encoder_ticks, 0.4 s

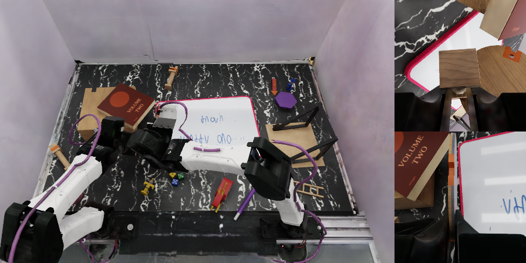R joints 71 117 90 -13 55 52, 294 143 156, 92 12 -37, 3 -97 -25, 5. L joints -15 61 33 -22 -2 -93, 280 200 112, 64 -14 -76, 74 -13 65, 19. Camera -168 12 930, 51 -1 -86, 0 -100 1
2853,3383,3070,1895,2678,2639,5,1881,2739,2425,1803,2026,986,19

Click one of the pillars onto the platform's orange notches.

2852,3381,3064,1902,2671,2631,0,1876,2731,2422,1786,2021,983,0
